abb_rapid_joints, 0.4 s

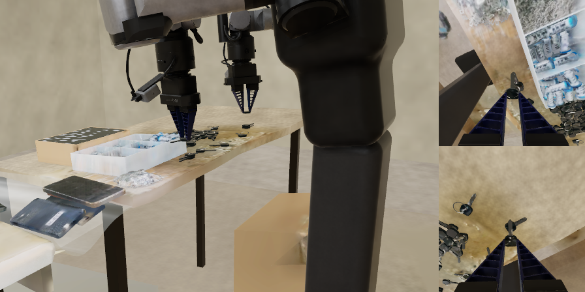R joints -55 -75 45 -93 -87 90 -21, 354 -344 65, -5 -1 -100, -63 -78 4, 22. L joints -77 47 -64 -106 84 89 -55, 320 71 65, -5 0 -100, 93 -37 -5, 22. Camera -235 892 298, 47 -84 -25, -87 -49 0
T_ROB_R: MoveAbsJ [-54.6,-74.6,44.6,-92.6,-87.0,90.4,-21.2], vmax, fine, tool0;
T_ROB_R: g_MoveTo 22.4;
T_ROB_L: MoveAbsJ [-77.1,46.8,-64.1,-105.9,84.0,89.4,-55.1], vmax, fine, tool0;
T_ROB_L: g_MoveTo 22.4;

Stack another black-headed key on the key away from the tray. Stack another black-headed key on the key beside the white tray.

T_ROB_R: MoveAbsJ [-52.2,-76.5,42.9,-93.9,-87.7,87.8,9.1], vmax, fine, tool0;
T_ROB_R: g_MoveTo 10.9;
T_ROB_L: MoveAbsJ [-77.8,44.6,-64.1,-104.6,83.2,89.5,-65.5], vmax, fine, tool0;
T_ROB_L: g_MoveTo 11.0;
